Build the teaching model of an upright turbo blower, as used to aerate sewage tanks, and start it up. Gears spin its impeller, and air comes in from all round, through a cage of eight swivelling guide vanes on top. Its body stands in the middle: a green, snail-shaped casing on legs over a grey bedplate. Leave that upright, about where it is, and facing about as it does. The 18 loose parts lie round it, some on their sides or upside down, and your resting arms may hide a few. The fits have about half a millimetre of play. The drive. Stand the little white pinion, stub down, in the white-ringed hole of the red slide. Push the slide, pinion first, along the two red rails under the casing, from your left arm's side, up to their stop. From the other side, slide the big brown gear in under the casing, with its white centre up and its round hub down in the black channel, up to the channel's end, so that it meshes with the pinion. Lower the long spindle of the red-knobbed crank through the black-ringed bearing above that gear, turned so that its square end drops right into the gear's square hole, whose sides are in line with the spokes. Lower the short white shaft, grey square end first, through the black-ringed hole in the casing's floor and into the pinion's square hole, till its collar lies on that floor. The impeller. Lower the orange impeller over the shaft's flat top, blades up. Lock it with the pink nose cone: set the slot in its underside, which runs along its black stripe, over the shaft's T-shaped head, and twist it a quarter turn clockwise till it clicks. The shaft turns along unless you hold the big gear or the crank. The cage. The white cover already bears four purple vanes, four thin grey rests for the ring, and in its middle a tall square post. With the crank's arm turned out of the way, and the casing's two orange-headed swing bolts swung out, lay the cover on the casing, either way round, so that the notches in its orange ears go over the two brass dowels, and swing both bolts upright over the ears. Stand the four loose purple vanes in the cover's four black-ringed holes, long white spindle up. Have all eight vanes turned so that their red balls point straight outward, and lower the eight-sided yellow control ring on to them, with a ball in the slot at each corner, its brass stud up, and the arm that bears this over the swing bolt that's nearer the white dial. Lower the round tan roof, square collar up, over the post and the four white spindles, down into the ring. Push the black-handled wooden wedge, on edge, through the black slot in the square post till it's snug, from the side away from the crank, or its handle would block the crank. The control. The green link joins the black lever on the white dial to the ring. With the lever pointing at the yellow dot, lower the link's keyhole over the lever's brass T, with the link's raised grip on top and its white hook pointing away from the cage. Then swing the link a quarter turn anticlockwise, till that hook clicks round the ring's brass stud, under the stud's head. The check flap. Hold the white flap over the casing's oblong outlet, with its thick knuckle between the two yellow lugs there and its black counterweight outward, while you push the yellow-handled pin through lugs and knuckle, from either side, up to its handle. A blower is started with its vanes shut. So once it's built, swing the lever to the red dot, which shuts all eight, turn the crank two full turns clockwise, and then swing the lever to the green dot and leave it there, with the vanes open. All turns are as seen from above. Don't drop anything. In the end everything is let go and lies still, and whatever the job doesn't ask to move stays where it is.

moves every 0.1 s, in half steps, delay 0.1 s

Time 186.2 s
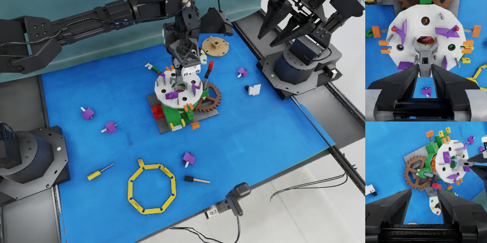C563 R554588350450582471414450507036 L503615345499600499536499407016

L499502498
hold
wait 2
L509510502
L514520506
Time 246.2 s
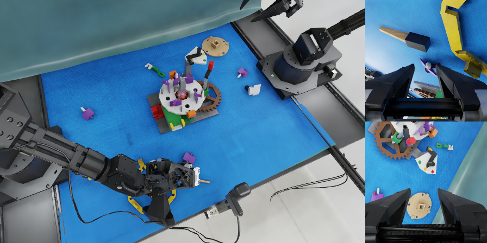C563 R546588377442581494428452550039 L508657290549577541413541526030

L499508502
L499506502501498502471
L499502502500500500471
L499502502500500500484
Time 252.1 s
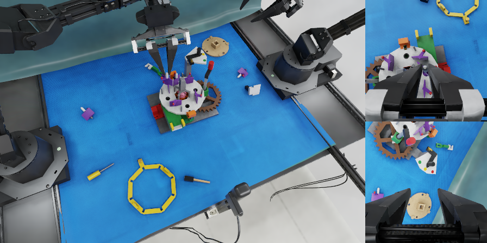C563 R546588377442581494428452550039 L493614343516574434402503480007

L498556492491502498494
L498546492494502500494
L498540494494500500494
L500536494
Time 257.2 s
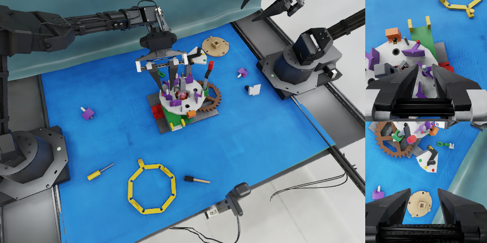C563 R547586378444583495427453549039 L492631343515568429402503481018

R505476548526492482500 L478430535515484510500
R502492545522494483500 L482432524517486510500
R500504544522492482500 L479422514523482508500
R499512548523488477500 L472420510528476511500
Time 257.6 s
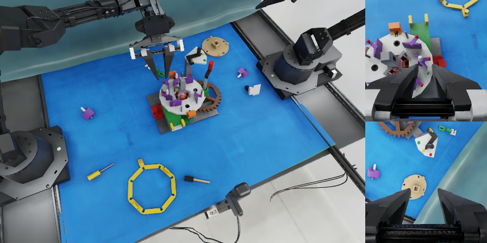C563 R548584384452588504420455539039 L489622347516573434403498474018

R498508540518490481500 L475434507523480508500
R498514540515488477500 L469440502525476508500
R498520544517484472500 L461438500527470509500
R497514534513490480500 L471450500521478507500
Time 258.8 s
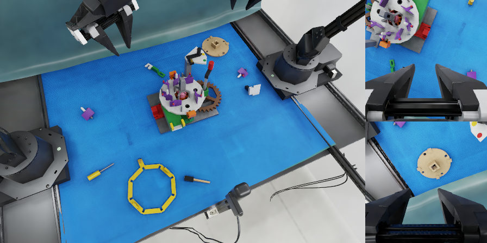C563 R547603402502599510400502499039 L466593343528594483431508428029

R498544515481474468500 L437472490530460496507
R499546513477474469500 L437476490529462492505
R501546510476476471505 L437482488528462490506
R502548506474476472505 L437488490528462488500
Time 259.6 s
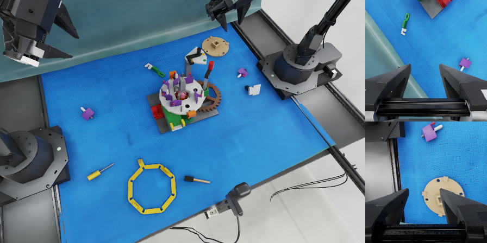C563 R548624404538592487412531463045 L442585337538588530474541413039

R507546494462482481500 L469534500516480489500
R506546492460484482500 L491520507507490496500
R507546488458486484500 L505508509
R506546486459486486500 L507506511
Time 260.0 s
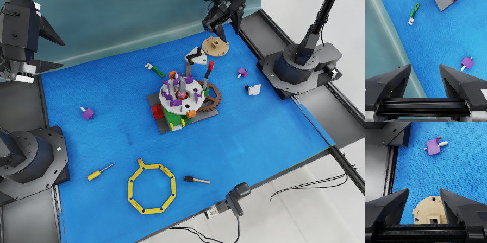C563 R549634403551581472421531446045 L435589335540582541486550414039

R508544485457488487500 L509504510
R510544483456488489500 L509506510
R513544480454492490500 L507506509
R513540480459494493500 L504502505
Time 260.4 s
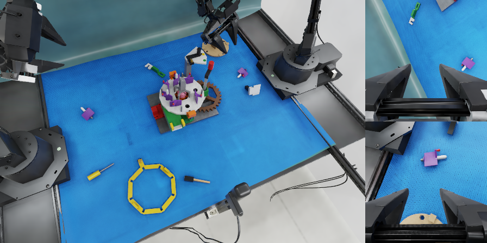C563 R551643400560567456428521433045 L436590336540582542487550414039

R510524485471496493500 L503502503
R510514485481498497500
R512508484483498498500
R514508484485500500500
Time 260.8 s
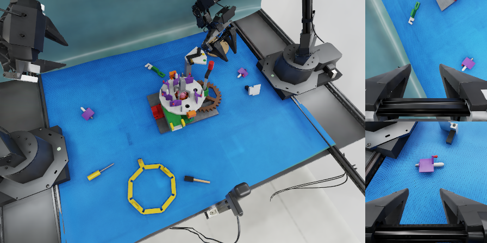C563 R553650397564556447431512429045 L436590336539582542487550414039

R517506485489500497500
R517504487491500498500
R517502487491498498500
R516502489491498498500
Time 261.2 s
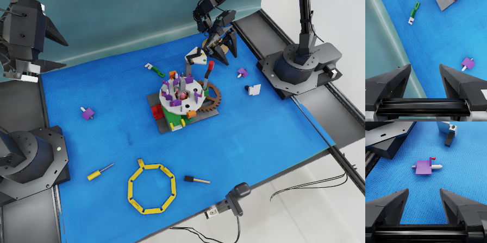C563 R554652395564553444431508429045 L436590336539582541487550414039

R515500488491498498500
R516498489491500498500
R512494492493500498500
R509492495
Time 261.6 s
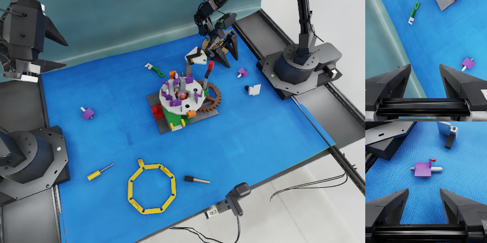C563 R555654393564551442431506428045 L436590336539582541487550414039

R507490496
R508488498
R508488498
R508488498
R506488498
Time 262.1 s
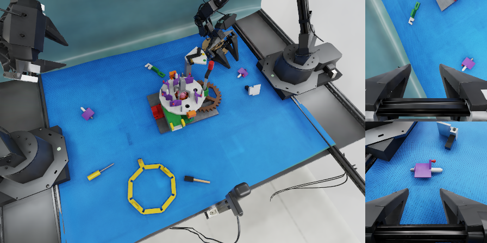C563 R556655393565549442431506428045 L436590336539582542487550414039

R504490499
R501492502
R499494502
hold
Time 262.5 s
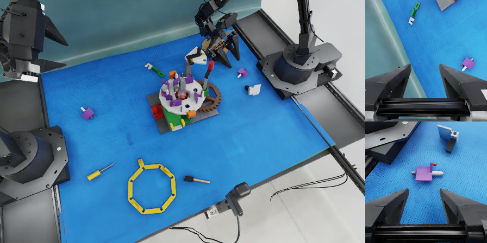C563 R556654393565548441431505428045 L436590336539582542487550414039

hold
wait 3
R517512485
R529522471
R524520475
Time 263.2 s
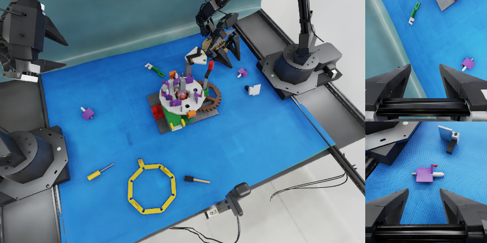C563 R558654392565549441431505428045 L436590336539582542487550414039

R522518475
R522518473
R517516479
R510510485
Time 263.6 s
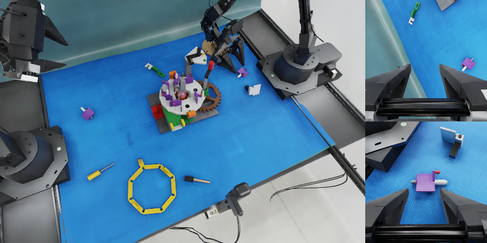C563 R562657388564549441430505429045 L436590336539582542487550414039

R505506488
R504504491
R502504493
R500504494
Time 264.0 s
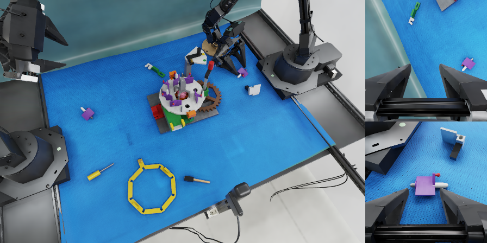C563 R563658387564549441430505429045 L436590336539582542487550414039

R500502494
R501502496
hold
R500502500500500500460
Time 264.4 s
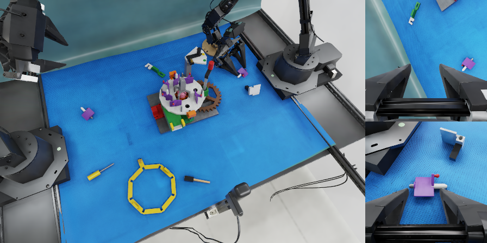C563 R563658387564549441431505428045 L436590336539582542487550414039

R500500500500500500460
R500500500500500500468
R500500500500500500473
R500500500500500500473
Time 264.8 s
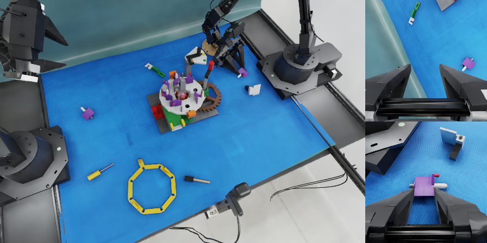C563 R563658387564549441431505428027 L436590336539582542487550414039

R500500500500500500473
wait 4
R500488500
R500476500
R500466500
R500464500
R500474500
R500486500
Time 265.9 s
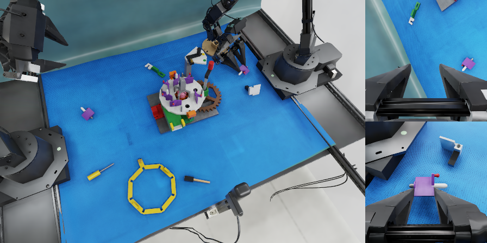C563 R563653387564549441431504428027 L436590336539582542487550414039

R500494500
hold
hold
hold
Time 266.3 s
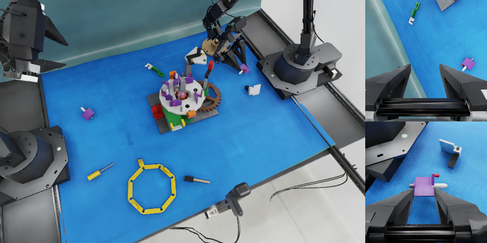C563 R563652387564549441431504428027 L436590336539582542487550414039

hold
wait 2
R494472502501502502490 L499488498495492495500
R488442501504502505490 L501476496491484488500
R488444501504502507490 L501476496491484488500
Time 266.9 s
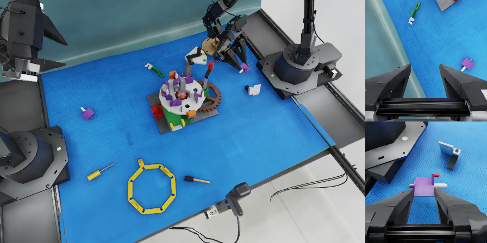C563 R563649387564550441431505428027 L436589336540582541490549413039

R479442500506506515490 L504480499488482487500
R466438499509508525490 L507484502486480485500
R462438498509510526490 L507488502486478485500
R455436496508512531490 L509490504484476486500
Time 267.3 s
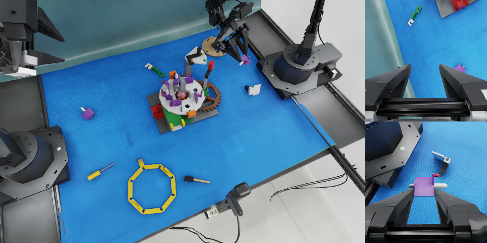C563 R560639386557558441428501431027 L437586335542582540503542409039

R451434495510512535490 L511490503483476484500
R456444498508510531490 L511492503486480485500
R453444494506510529490 L512492505486478485500
R447438490503512534490 L512492507483476484500
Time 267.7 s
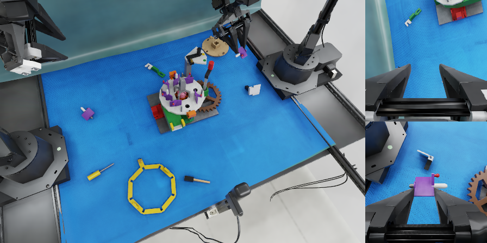C563 R554628385542569441424492435027 L440584335544582537519532407039

R452444490502510531490 L510492506486480485500
R449442487500510531490 L510492508486480485500
R446438484499512534490 L512492507486478485500
R446438484499512534490 L512494507486478485500
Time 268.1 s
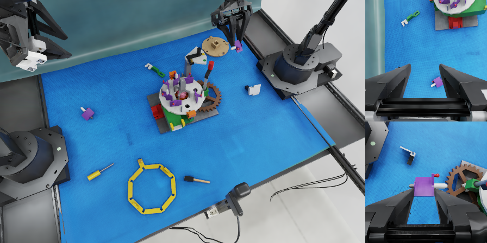C563 R548618382527575440423479440027 L442584336547581535533521408039

R443438480496512532490 L513494509488478485500
R436436478492512531490 L511492509486478485500
R435436476490510530490 L511492509486478485500
R431436475485510529490 L511492509486478485495
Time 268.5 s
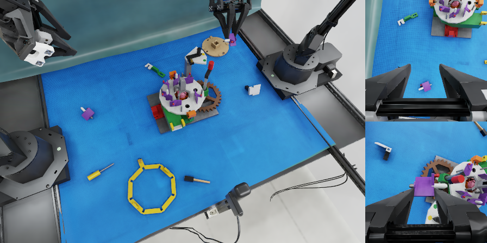C563 R540608378510576436424464446027 L444583337549581534546509412039

R429438474483510529490 L513494509486478485495
R427438475481510528490 L513494511486480485500
R422442474478510525490 L511492511486480485500
R416444473475510521490 L511492511486478485500
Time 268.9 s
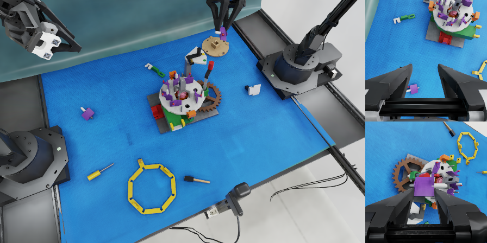C563 R531598373495570428428448454027 L446583338551580532558496418035

R416450473474510520490 L511494509486478485500
R412458474469510517490 L513492511486478485495
R409464477469508515490 L512494513486478485495
R412468481470508512490 L511494511486478485500
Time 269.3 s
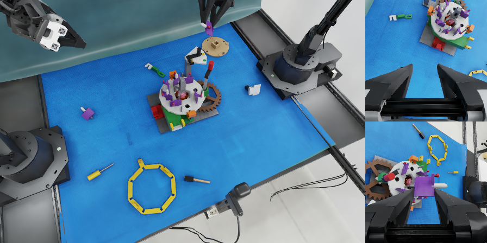C563 R519590369486557419432435466027 L449582339554579531567482428032

R408476484468510511490 L511494511486478485500
R404480483465510510490 L512494513484478486500
R409486486469510507490 L512494513486480487500
R409492486469510507490 L512494513486480485495
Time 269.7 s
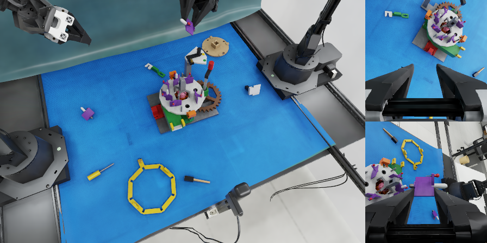C563 R506587365480540411434427482027 L451582341556578529574469440031

R405498487466510505490 L512494513486478485495
R410500489468510505490 L510494514486478487500
R410508489470512504490 L509492512486480487500
R409516488469512502490 L512494513486480485500
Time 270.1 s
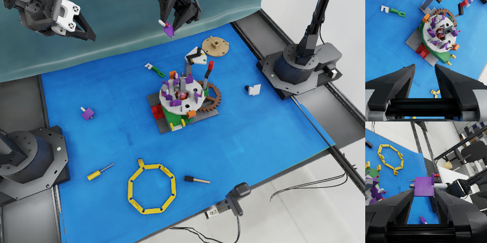C563 R493587363476523406434425499027 L454582343558577528578458454027

R408520488469512502490 L512494513486480485500
R416524475473512501490 L512496515486480487500
R428524466480510501490 L510496514486480487500
R440522463484508500490 L509496512489482489500
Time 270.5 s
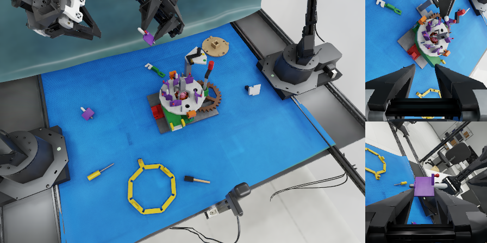C563 R480593360471508405433427514027 L456582345560575527579448469027

R448516469488508501490 L505494511491486490500
R463504485493506504490 L510498514489482489500
R477494498497504505490 L515500519483476484500
R485490504497504505490 L512498515489482489500
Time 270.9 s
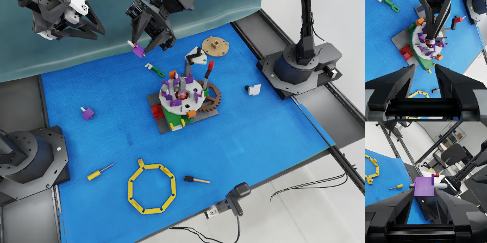C563 R475597354469503405432429520027 L458583347562574527579440484027

R485490506499504504490 L510500514492488492500
R485490506 L509500512494490493500
R485490506 L509502512494490493500
R489492505 L511500509496492493500
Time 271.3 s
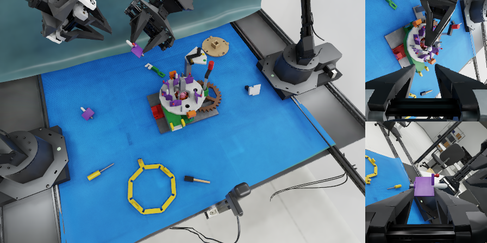C563 R474596354469503405433429520027 L461584349563573527577436496027

R495496504 L511502509496492493500
L510504508496492495500
L507502504496494495500
L504502501
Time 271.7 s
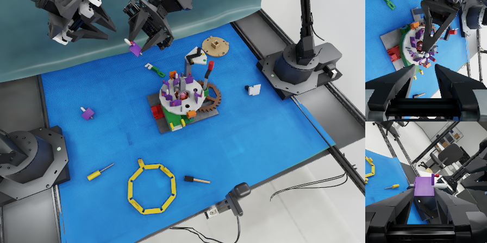C563 R473595354468502405434428521027 L463585351564572528574433503027

hold
hold
L497496497
L497498497
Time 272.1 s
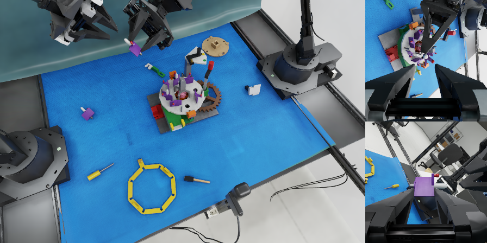C563 R473595355468502405434428521027 L463585351564571528574432504027

L497498497
L497498497
hold
hold
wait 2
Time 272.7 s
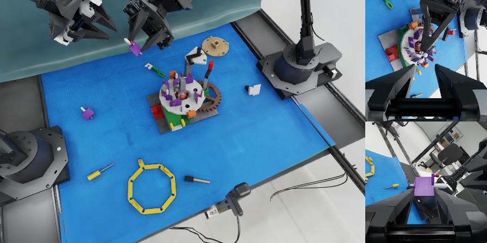C563 R473595355468502405434428521027 L463585351564571528573432503027

hold
L511510503502500501500
L519520507504502501500
L518520505
L518522505
L518522505
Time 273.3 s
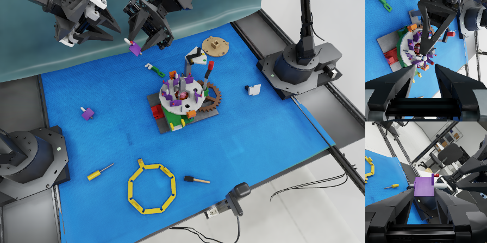C563 R473595355468502405434428521027 L465587352565570529573432502027

L520522505
L514518505
L513516503
L511516503
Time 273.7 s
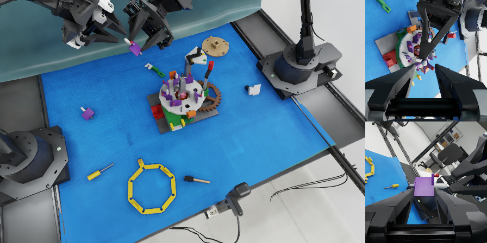C563 R473595355468502405434428521027 L467590353565570529573432502027

L515516502
L511514503
L511514501
L509512502
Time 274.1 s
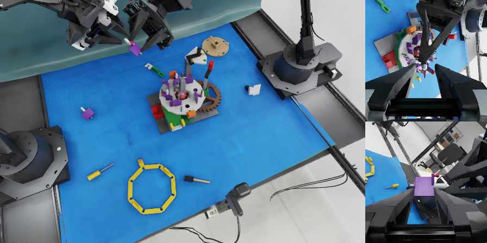C563 R473595355468502405434428521027 L469592354565570529573432502027

L506510500
L506506498
L504506499
L503504497
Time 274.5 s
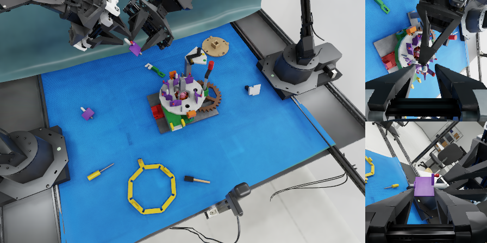C563 R473595355468502405434428521027 L470592354565571529573432502027

hold
hold
L500502500500500500474
L500502500500500500474
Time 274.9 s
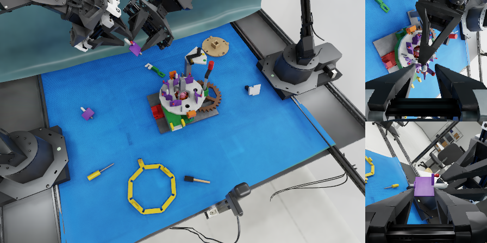C563 R473595355468502405434428521027 L470593354565571528574432501021

L500500500500500500486
L501498502500500500494
L500498500499500498494
L500500500500500500494
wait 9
R499500498500500500514
R498500501500500500513
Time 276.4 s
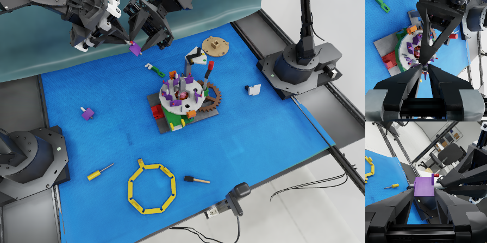C563 R473595355468502405434428521027 L470593354565571528574432501007

R498500501500500500511
hold
hold
hold
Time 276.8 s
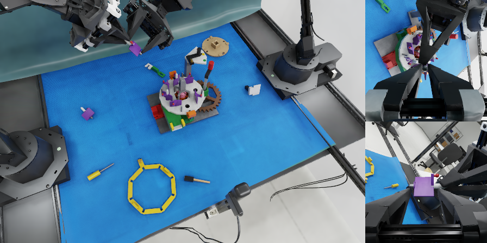C563 R473595355468502405434428521038 L470593354564571529574433501007

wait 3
R508500521
R516500543
R521502561
R524502572
R541488551509498487500 L512476499501506504495
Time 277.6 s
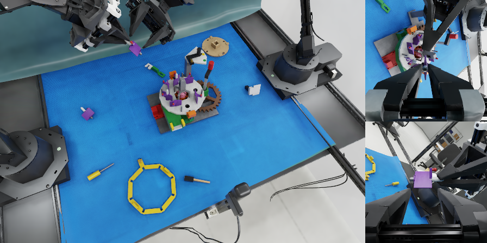C563 R474595362468502405434428521038 L470593354564571529574433501007

R557474528516496477500 L524454496503512510495
R569462504524494473500 L545450490507520519495
R573462493529496471500 L556462485511526524495
R573472493531500469500 L561482481514528529495
